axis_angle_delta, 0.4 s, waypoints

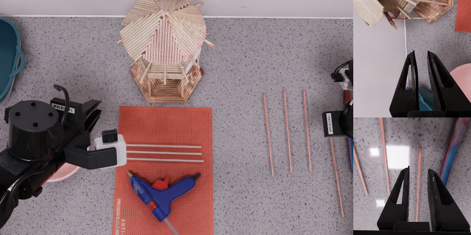R 373 -330 51, 8 1 -100, 3 -100 -1, 20. L 367 134 198, 70 -38 -60, -65 1 -76, 16. Camera 149 7 857, 30 -2 -95, 0 -100 2

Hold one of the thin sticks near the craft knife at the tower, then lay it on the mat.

right position: -0.8 -0.2 0.0; rotation: 0.91 -0.12 0.39 0.2; gripper: 2.0
left position: 0.0 0.0 0.0; rotation: -0.26 -0.81 0.52 0.5; gripper: 1.6
